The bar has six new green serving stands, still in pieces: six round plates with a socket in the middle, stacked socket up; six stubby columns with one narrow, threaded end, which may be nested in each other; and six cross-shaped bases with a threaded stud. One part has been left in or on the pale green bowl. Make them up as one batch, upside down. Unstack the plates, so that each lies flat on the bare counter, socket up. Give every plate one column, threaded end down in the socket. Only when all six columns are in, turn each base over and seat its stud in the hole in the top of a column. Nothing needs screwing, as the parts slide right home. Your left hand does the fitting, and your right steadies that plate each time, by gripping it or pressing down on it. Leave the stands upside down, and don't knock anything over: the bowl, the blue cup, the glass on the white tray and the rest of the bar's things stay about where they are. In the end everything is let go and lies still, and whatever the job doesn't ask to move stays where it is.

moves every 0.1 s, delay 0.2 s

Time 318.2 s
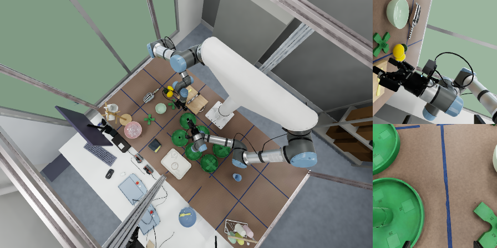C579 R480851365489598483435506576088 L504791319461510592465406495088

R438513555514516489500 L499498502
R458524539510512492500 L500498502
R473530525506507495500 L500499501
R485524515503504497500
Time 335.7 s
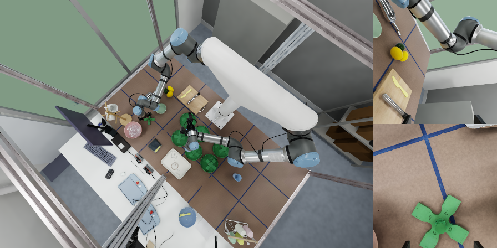C579 R386857335499600500588500547088 L503782326487530594515406532088

hold
hold
hold
R500508500500500500460
R500516500500500500460
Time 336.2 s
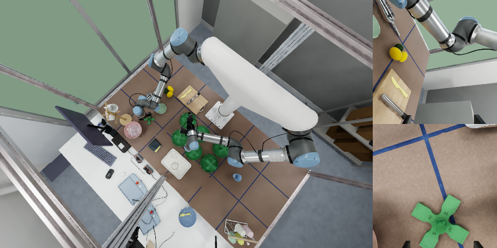C579 R386857335499600500588500547088 L503781326487530594515407532088

R500529501500500500460
R500539501
R500542501500500500473
R500542501500500500489
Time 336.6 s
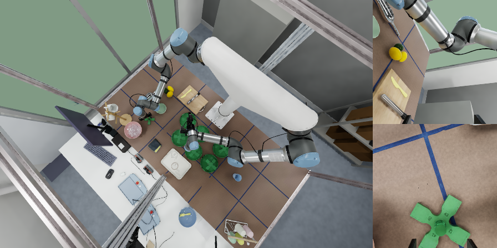C579 R386863335499600500588500547052 L503781326487530594515407532088

R500534501
R500527501
R499517500
R499510500
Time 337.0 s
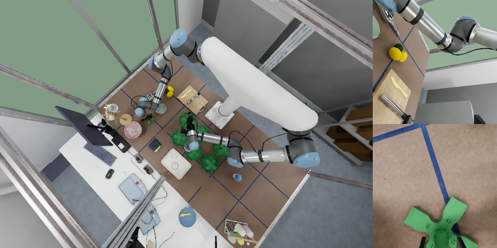C579 R386871335499600500588500547046 L503781326487530594515407532088

R499505500500500500460
R500502500500500500460
R500501500500500500460
hold
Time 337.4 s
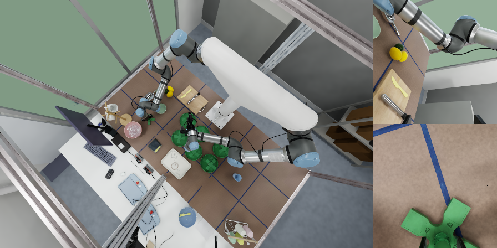C579 R386873335500600500588500547039 L503781326487530594515407532088

R500493500500500500468
R500486500500500500476
R501471501499497500476
R502457501498494501476
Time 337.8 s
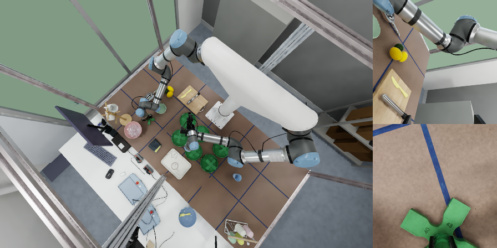C579 R386872335499600500588500548024 L503781326487530594515407532088

R511442503494482505490
R520431504490470508490
R530420506485455513490
R537413507482444517490
